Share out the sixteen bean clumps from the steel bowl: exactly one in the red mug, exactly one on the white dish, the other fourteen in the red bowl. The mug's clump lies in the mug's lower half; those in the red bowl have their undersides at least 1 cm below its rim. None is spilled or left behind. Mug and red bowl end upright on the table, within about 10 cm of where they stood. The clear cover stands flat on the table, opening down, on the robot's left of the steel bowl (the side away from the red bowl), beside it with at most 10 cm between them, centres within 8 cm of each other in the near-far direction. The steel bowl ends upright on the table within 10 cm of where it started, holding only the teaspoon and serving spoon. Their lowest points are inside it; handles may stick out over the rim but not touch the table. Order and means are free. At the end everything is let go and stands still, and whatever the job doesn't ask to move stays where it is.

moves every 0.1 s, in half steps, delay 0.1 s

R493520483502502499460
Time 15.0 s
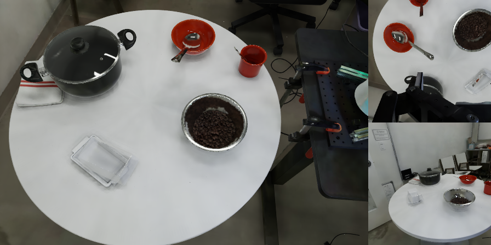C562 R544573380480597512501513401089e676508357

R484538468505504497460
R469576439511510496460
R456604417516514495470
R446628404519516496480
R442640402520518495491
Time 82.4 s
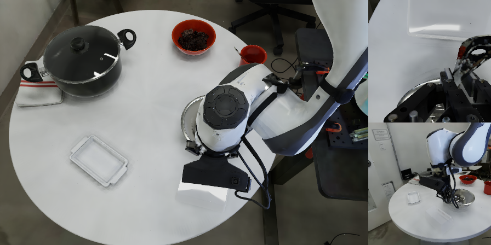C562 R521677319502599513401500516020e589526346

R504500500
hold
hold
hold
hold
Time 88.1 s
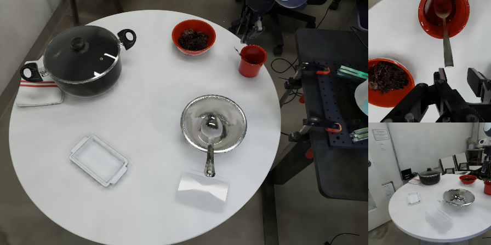C562 R548657409483599497516500401036e621507374

hold
hold
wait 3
R508518502500496500500
R515538505500494500500
R516560507500494500500
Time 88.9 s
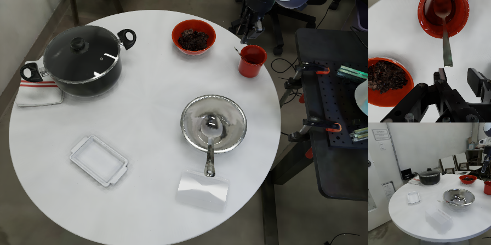C562 R548658408484599497518500402036e620508375

R512574509
R502580511
R492580507
R483570507
R482558508
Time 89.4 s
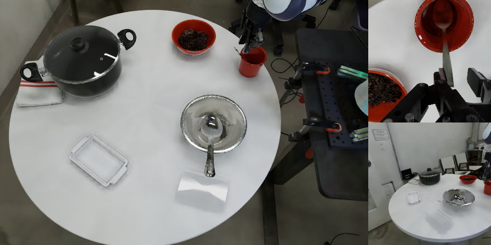C562 R551668408485599496520499402036e614511380

R484540509
R487524510
R490512511
R492506510
R492504510
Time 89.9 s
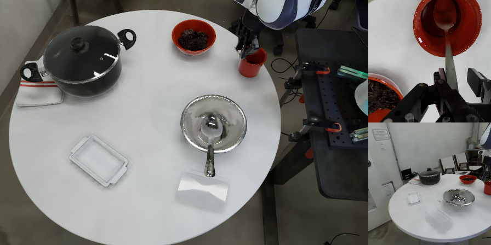C562 R549674408485599496520499402036e609515385

R494504506
R498506504501500502464
R498504501500498500464
R500502500500498500467
R500500500500500500478
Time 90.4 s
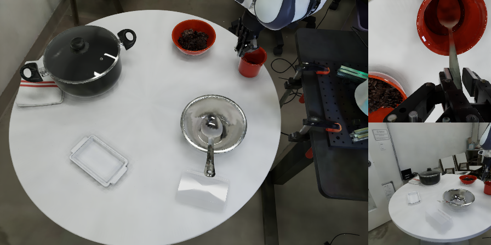C562 R549675409484599497520500402015e608516386

R500498500500500500485
R500498500500500500486
R500498500500500500486
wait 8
R500472500500500504490
R502444499498500508490
R497410499499500510490
R501386497499500510490
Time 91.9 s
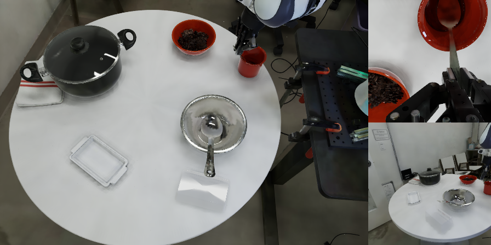C562 R547672410481598496520500402015e611515386

R507378491
R510378485
R516400484
R518422483499500498490
R522454482
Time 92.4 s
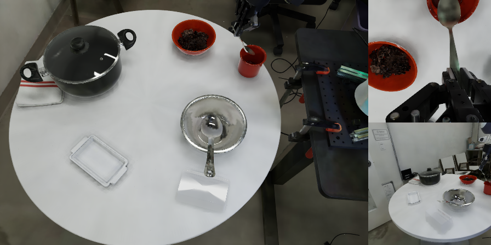C562 R543653411475597496521501402015e622507375

R523478484
R523494484497504495490
R519498484495504496490
R517500485495504496490
R515498486495504496490
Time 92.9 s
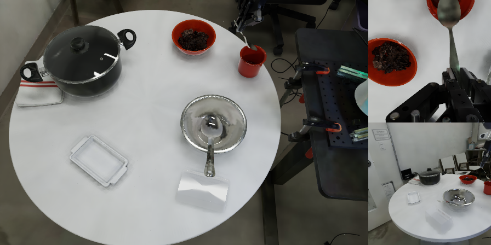C562 R544649410476597496522501402015e626505370

R513496490
R510494494
R505496497
R502498499
hold
